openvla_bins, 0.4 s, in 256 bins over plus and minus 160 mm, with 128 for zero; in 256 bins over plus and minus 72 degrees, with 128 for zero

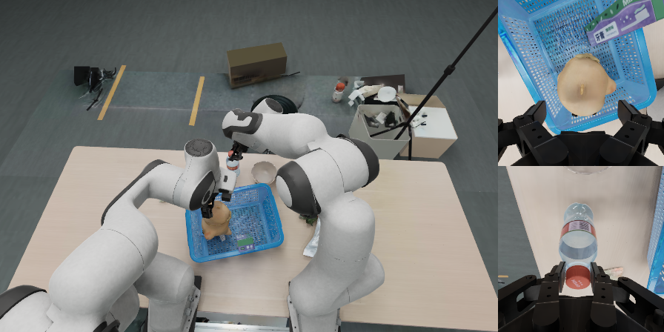R -68 -49 1187, -47 47 75, -5 83 -55, 30. L -125 130 988, 0 54 84, -17 83 -53, 85. Camera 1143, -1 -54 -84

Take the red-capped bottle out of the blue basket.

128 128 128 128 128 128 39 128 128 128 128 128 128 255
